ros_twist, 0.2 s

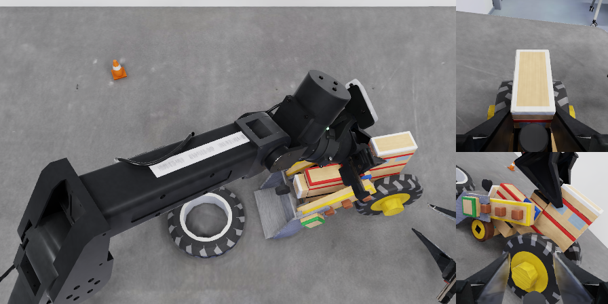R 223 -298 147, 72 65 -25, 67 -53 52, 39. L 325 -230 172, 16 -85 -51, -98 -19 1, 31. Camera -3 2 716, 51 0 -86, 1 -100 1

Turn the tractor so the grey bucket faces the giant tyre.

right_twist: {linear: {x: 0.000, y: 0.000, z: 0.000}, angular: {x: 0.00, y: 0.00, z: 0.00}}
right_gripper: {position: 0.039}
left_twist: {linear: {x: 0.000, y: -0.001, z: -0.002}, angular: {x: 0.00, y: 0.00, z: 0.00}}
left_gripper: {position: 0.000}
